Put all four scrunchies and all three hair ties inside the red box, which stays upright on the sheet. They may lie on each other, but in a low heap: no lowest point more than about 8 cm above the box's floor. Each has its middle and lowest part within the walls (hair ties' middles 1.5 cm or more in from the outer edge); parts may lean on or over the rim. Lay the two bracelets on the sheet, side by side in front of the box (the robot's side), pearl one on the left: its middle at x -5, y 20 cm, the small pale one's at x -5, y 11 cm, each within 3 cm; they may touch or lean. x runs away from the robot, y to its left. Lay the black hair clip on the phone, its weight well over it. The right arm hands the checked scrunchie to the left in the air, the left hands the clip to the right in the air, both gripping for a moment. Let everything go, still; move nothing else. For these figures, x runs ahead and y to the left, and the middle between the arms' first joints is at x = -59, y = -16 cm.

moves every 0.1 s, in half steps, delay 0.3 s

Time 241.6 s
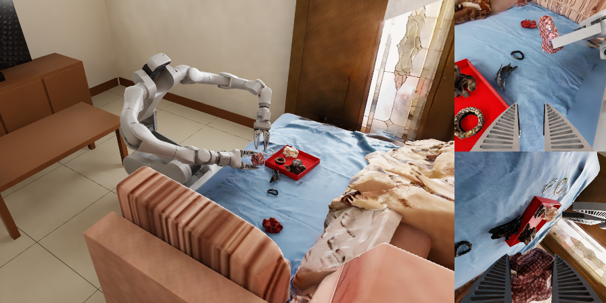C534 R538772635587533536493435575073e387709585 L546778672489571431402480494045e495708789

L495412394510494514507
L495430412506496512505
L498450436504498508500e520434435
L501470458504498504500
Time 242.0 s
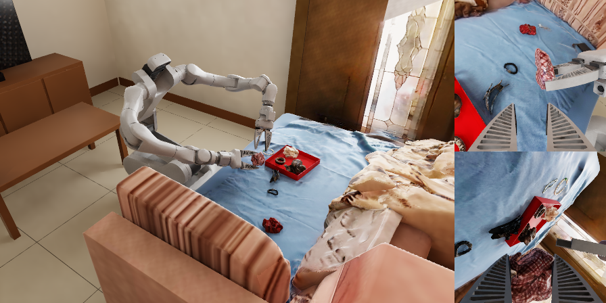C534 R538772635587533536493435575073e387709585 L544765653483576437406469487055e507703769

L507472468502496502500
L503480474
L503486484
L500496488
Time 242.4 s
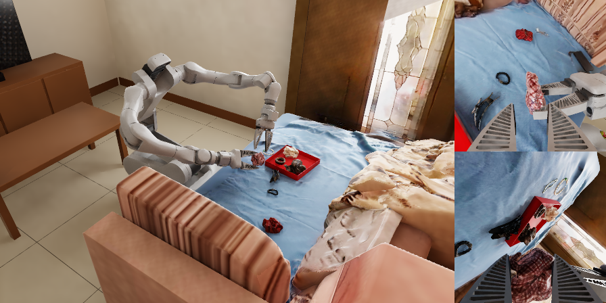C534 R538772635587533536493435575073e387709585 L542758642479578441408464484057e512692755

L500504490502500502500
L498506488e502480486
L500502486e502478490
L506496486
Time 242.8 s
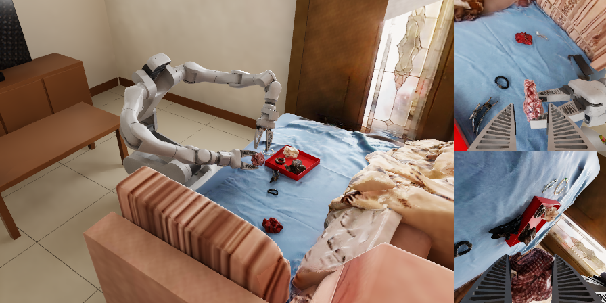C534 R538772635587533536493435575073e387709585 L542756639480578441408463483057e512689752

L506500490500498500500
L502502492
hold
Le500488502
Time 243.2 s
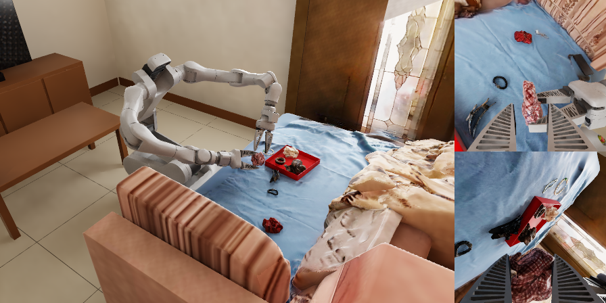C534 R538772635587533536493435575073e387709585 L542758637479578441409463483057e512686749

Le500488504
L508494500
hold
hold
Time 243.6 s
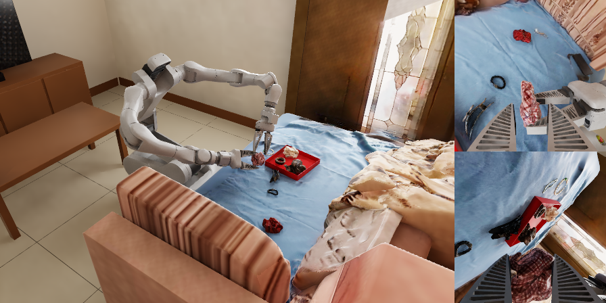C534 R538772635587533536493435575073e387709585 L541758636478578442409462483057e512685748

hold
hold
hold
hold
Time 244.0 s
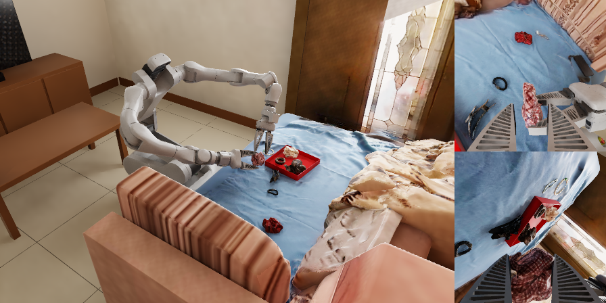C534 R538772635587533536493435575073e387709585 L542758636479578441409462483057e512685748

L498514490
L493528480
L487536476
L487530478
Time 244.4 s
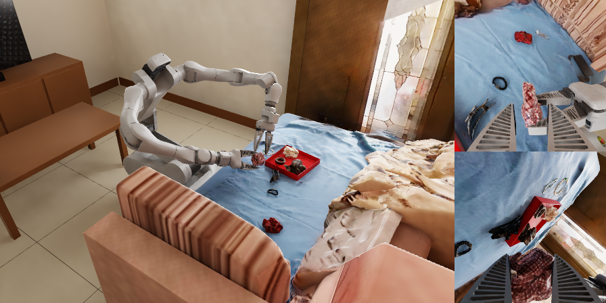C534 R538772635587533536493435575073e387709585 L542758636479578441409463483057e512685748

L489524480e500498490
L491518484e500490492
L504504490
L504504494
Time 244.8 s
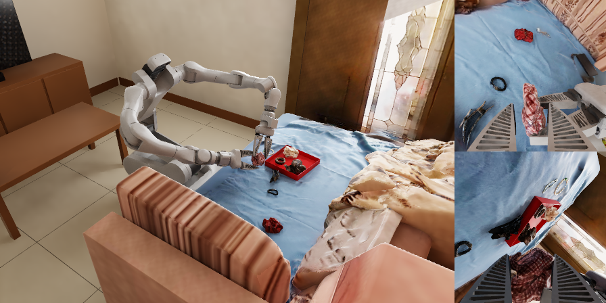C534 R538772635587533536493435575073e387709585 L540764632479578442409462483057e512688746

L500510492
L496512490
L496514492e500488494
L496514492e500486494
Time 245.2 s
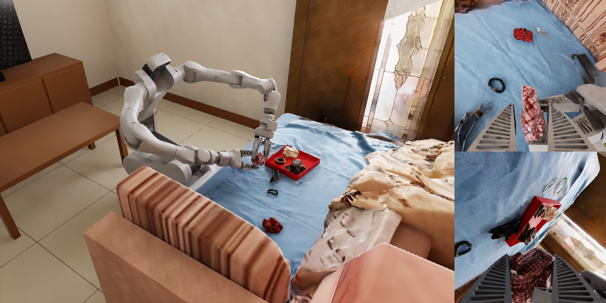C534 R538772635587533536493435575073e387709585 L540766630479578441409463483057e512687744

L508496494
L504496498500498498460
L500502500500500500460
L498502500500500502460
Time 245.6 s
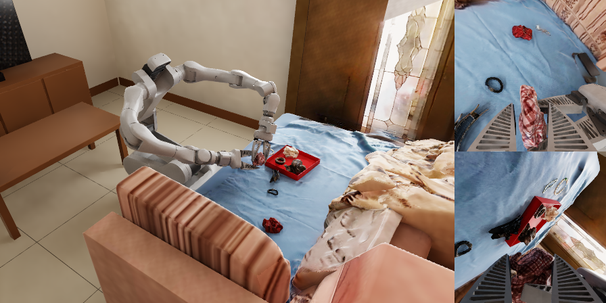C534 R538772635587533536493435575073e387709585 L539769628478578441409462483057e512686743

L500504502500500500471e500484498
L500504502500500500471e500484500
R502494500 L504496502500500500471
R502494498
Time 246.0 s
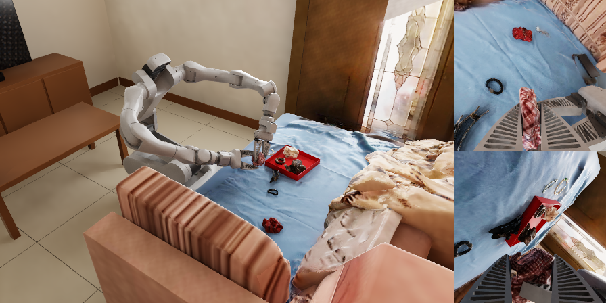C534 R538773635587533536494435575072e387709585 L539768628479578441409462483031e512685743

hold
hold
hold
hold
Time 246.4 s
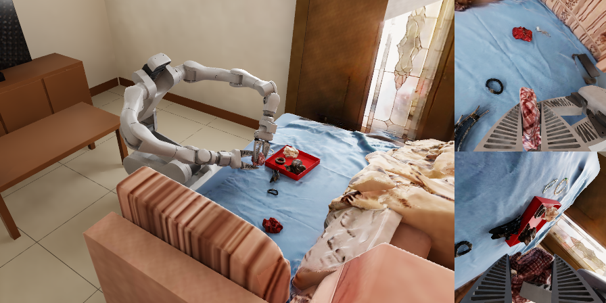C534 R538772635587533536493435575072e387710585 L539768628479578441409462483031e512684743

hold
hold
R500500500500500500520 L500500500500500500507
R500500500500500498520
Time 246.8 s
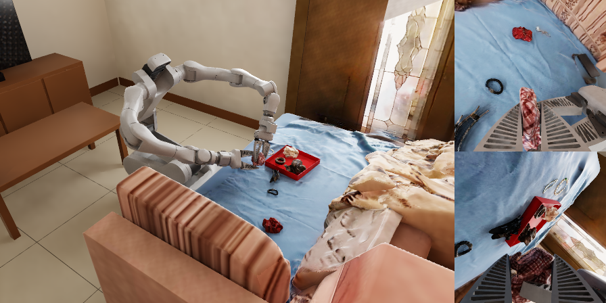C534 R538772635587533536493435575072e387709585 L539768628479578441409462483031e512683743

R500502500500500500512
R498504500
R498506502
R498504502
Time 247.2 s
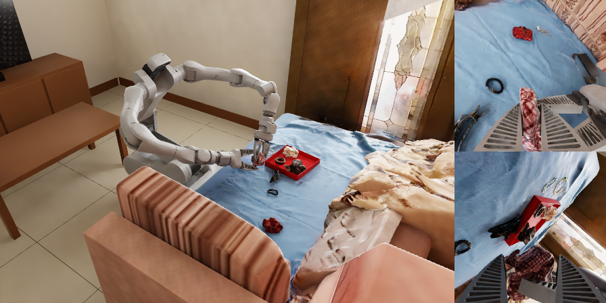C534 R538772635588532536493435575090e386709585 L539769628479578441409462483031e512683743

R498504502
R474494491
R447484480
R441478464504506502500
R445476458510510504500
R469490455518516507500 L510502506500498496500
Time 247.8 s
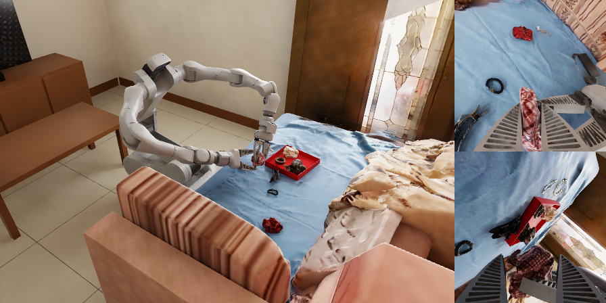C534 R535771634587533536493435575091e384709585 L539769628479578441409462483031e512683743

R493502454526522511500 L522504513502496494500e500484508
R505510460528524513505 L531506519504496492500e500480508
R507512462528524513505 L543496517502496488500
R509512460528524513500 L547500523502496488500
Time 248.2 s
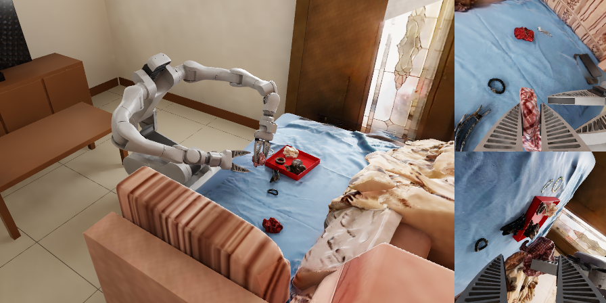C534 R526769626589533532502428569091e373706584 L540769629480579442409463482031e512683743

R509512458530524513500e496516504 L551508530504496488500
R509512456530526511500e496518504 L555508530504494486500
R503524460530526513500 L553508528504494486500
R505520458528526509505 L553508530504496486500
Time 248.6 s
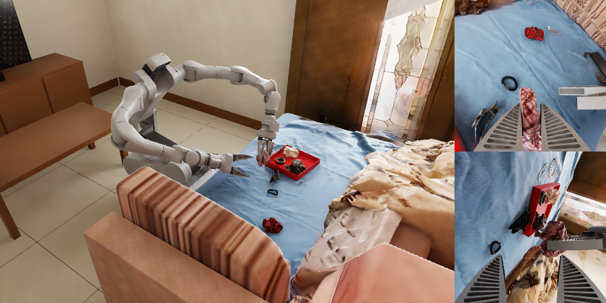C534 R528770619590536524520416550095e372707584 L548770633487581442407470478031e512681746

R509512456528526507505 L553508530504496486500
R509514456530526507500 L553504530504494486500
R511512456530528507500 L555504530506494486500
R509514456528528507500 L555504532506494486500
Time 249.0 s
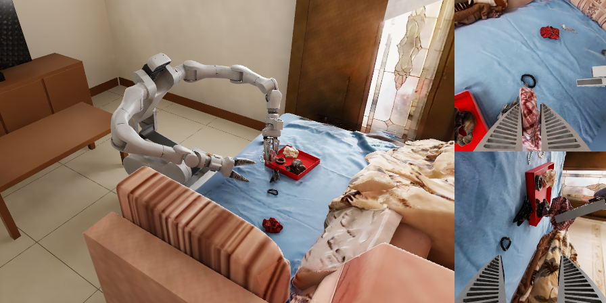C534 R529774611591538516534410526098e372710584 L558771639497583444406479474031e512680749

R509516458528526507500 L555500530504494486500
R509516458530526505500 L555500532504496486500
R509516456530528503500 L553502532506496486500
R507516456528528503506 L553500530506494486500
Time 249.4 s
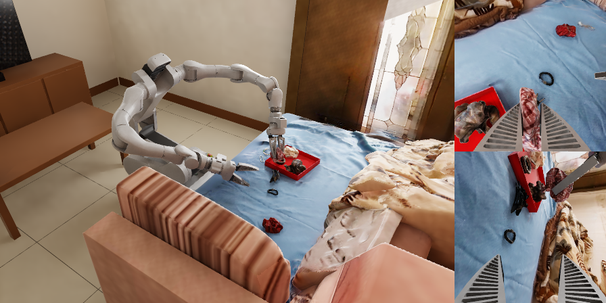C534 R531776603591541507541409499099e373712585 L569772645507584447405488470031e512680752

R507518456528528503506 L553498528504494486500
R509516456528528501505e506526508 L553500530504496486500
R507518458528528501500e508528510 L553502532506496486500
R501530460530530503500 L553500530506494486500
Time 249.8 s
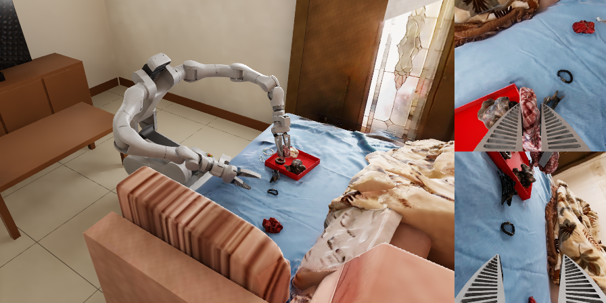C534 R533778595591542499540413472102e375714586 L579772652517585450406498466031e512680754

R503526458530530501500 L555498530506494486500
R507520458530528499500 L555500532506494486500
R505522458528528499500 L555500532504494486500
R505520456528528497500 L555500532504494488500
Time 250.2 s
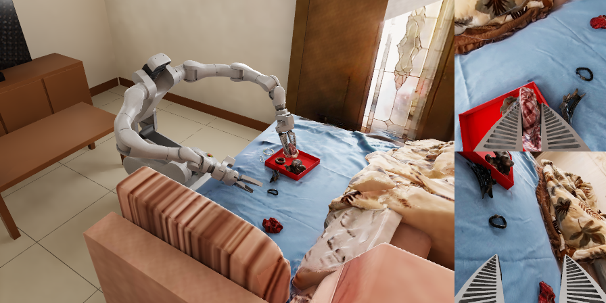C534 R535780586589544490532422447105e377718587 L589772658526585453408508462031e512680755

R505520458528528497500 L555504534506494488500
R505520460528528495505 L553504530506494486500
R507518462528528495505 L549506526506496486500
R505522462528530495505 L543518527506496488500
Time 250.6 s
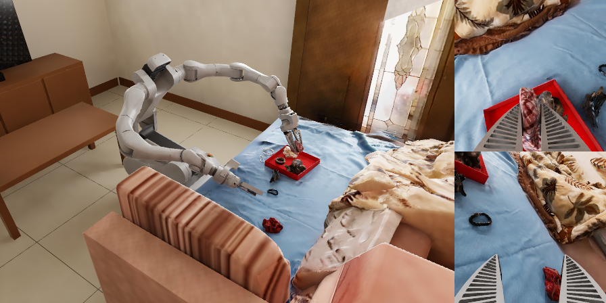C534 R537783578588545481518435427105e380721588 L600772664536583457411517459031e511680756

R507518462528530495500 L543524527506494488500
R507522464528528493500 L535536523508494488500
R507518462528528491500e517534521 L531544519508496488500
R507520464528528491500 L524552513506496488500e500544498
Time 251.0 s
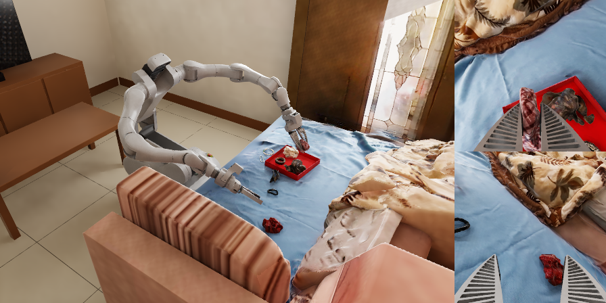C534 R538785569585546473499450413111e383725591 L610773670545581462414526456031e512682756

R503530466528528491500 L522556513506496488500e500548498
R505526466526528489500 L510566512506496492500
R507518466524528487500 L508554506504496492500
R503514480516518493500 L506530502502498494500
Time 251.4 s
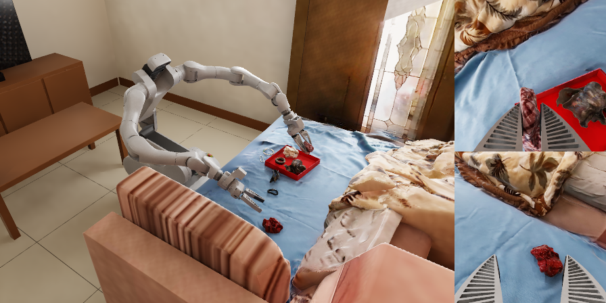C534 R540787561581546465478469408112e387731594 L617780674554578467419536454031e512687755

R503512482516514493505 L502526500
R503510478516516491505 L504520498502500498500
R501512478514518494500 L504520500
R502510488510512496500 L502516498
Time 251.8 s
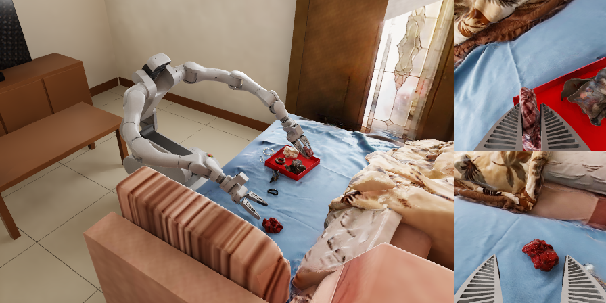C534 R541790555578546459462484409112e391735598 L619789676558576470422541452031e512693754

R504506490510508496500 L502514500502500498500
R502506488510508496500 L500512498
R502506488508510498500 L500512498
R502506490508510498500 L502512498
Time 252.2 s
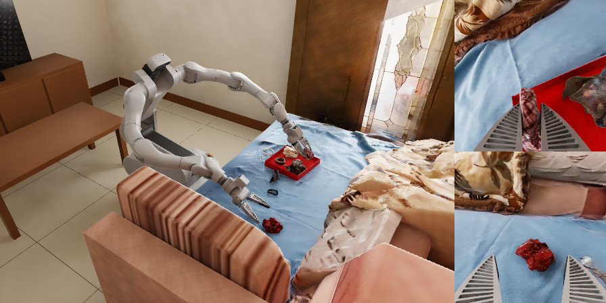C534 R542791551576547455452493412116e393737600 L620792676559576471423542452031e512694753

R502504494506506498500 L500510498
R500502496 L498510498
L500510498
L500508498
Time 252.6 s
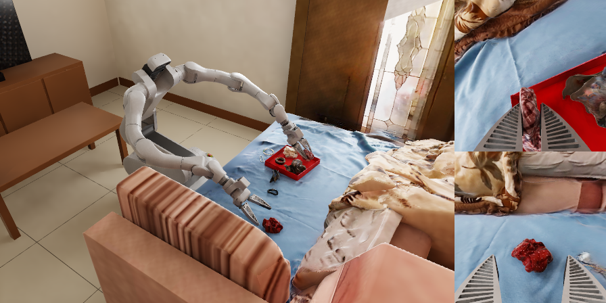C534 R542792549575547453448499415116e395737601 L620794676559576471423542452031e512695752

L500506498
L500504498
hold
hold
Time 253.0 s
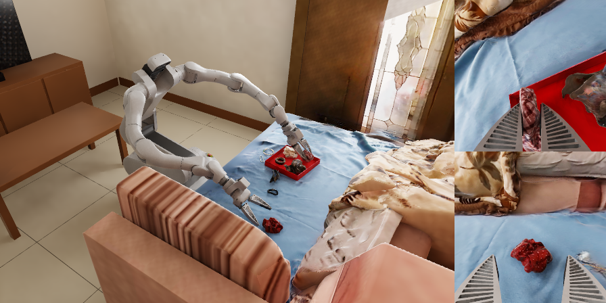C534 R542792548575548453447500415116e395737601 L620795676559576471423542452031e512696751

hold
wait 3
L498496500500500498520
L498494500500500498520
L496492502500500500513
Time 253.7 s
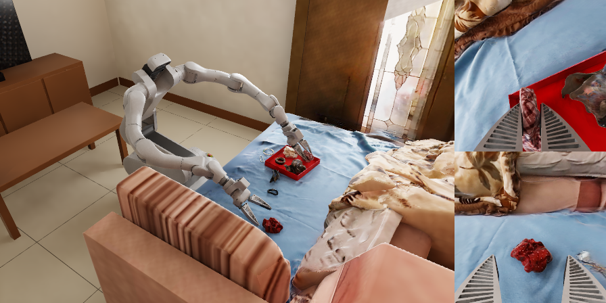C534 R542792548574548453447500415116e395738601 L620796676559575471423542453031e512696751

L496490504
L482470511
L471454517
L471444521
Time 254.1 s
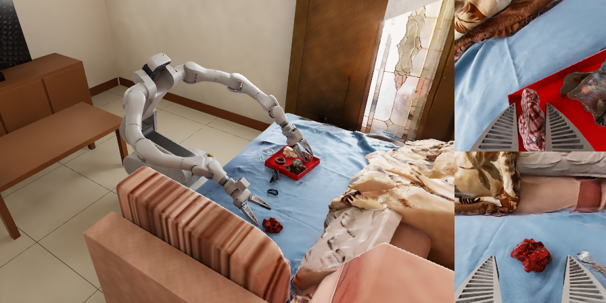C534 R542792548574548453447500415116e395738601 L619795676559575471423543453048e511696753

L477446521
L481450517
L484460513
L492474508
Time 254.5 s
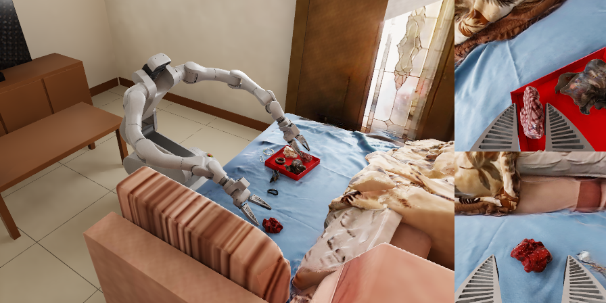C534 R542792548574548453447500415116e395738601 L614787678559575471423543453048e511693760

L496476506
L496476504
L496474504
L496478504
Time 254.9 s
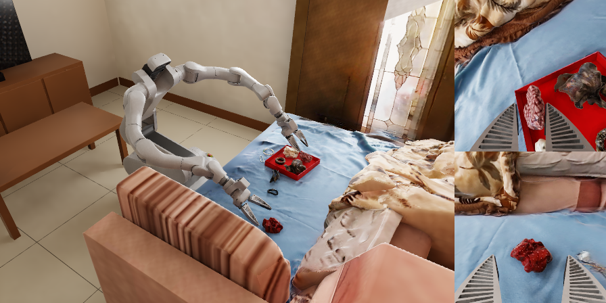C534 R542792548574548453447500415116e395738601 L611781680559575471423543453048e510690765

L498482504
L498484502
L496482502
L496482502
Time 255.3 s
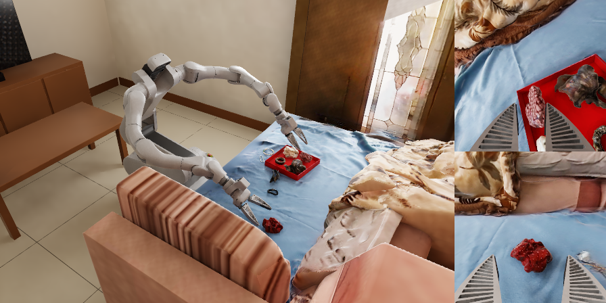C534 R542792548574548453447500415116e395738601 L610778681559575471423543453048e510689767

L498486502
L500490502
L500492502
L500494500
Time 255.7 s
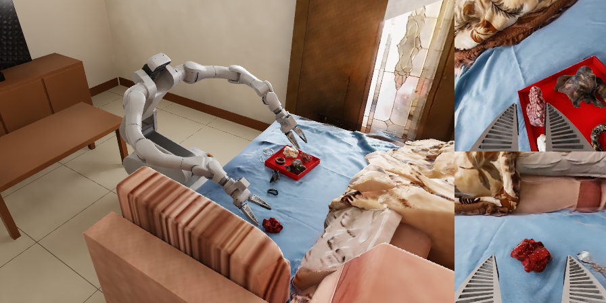C534 R542792548574548453447500415116e395738601 L609776681559575471423543453048e509688767

L500494500
L500494500
hold
hold
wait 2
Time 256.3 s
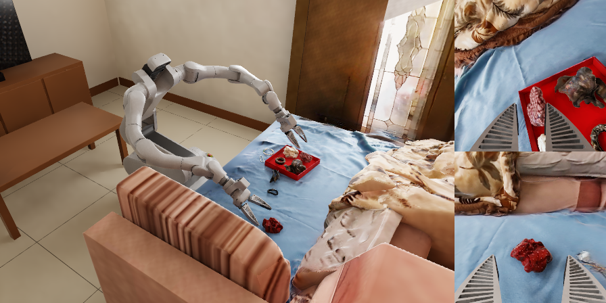C534 R542792548574548453447500415116e395738601 L609775681559575471423543453048e509688768

L485504480496500502500
L471510459492500504500
L456518445490500506495
L452522440490500506495
L454522443492500506500
L452522444490500506500
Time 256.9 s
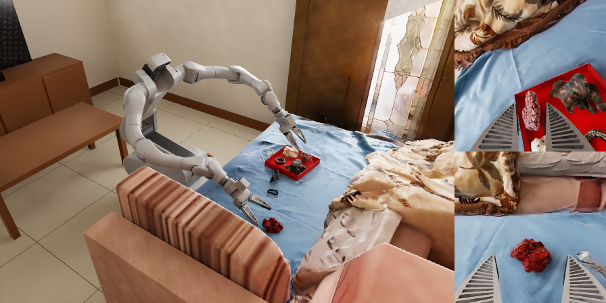C534 R542792548574548453447500415116e395738601 L606775676559575469423540451047e509689767

L452520440490500506500
L452522442490502506500
L452518438490502506495
L452518440490500506495
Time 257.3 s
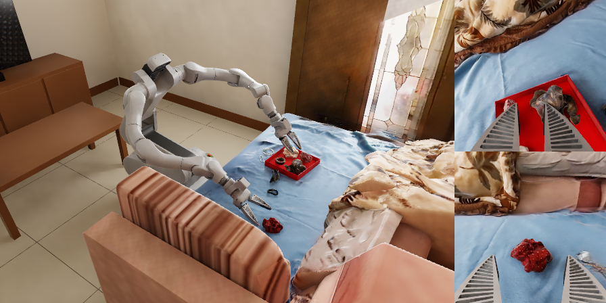C534 R542792548574548453447500415116e395738601 L598778665556575464422533447043e510693765

L454518437490500504500e499538482
L452520438490500504500e497542482
L446528440490500508500
L448524440490500508500
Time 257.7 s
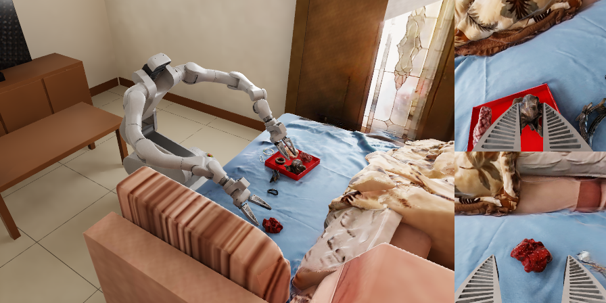C534 R542792548574548453447500415116e395738601 L589780654553574459421527445038e510697762

L454518439488500506495
L452520440488500506495
L452518442490500506495
L450516438490500506500
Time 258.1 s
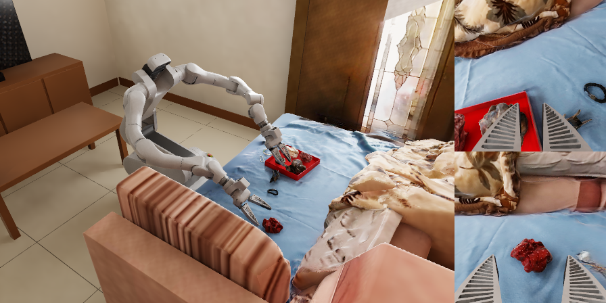C534 R542792548574548453447500415116e395738601 L580783642551573454420520443037e510704758

L452516436488500506500e489544474
L454518439488500506500e487544474
L452532450492500506495
L463526457492500504495
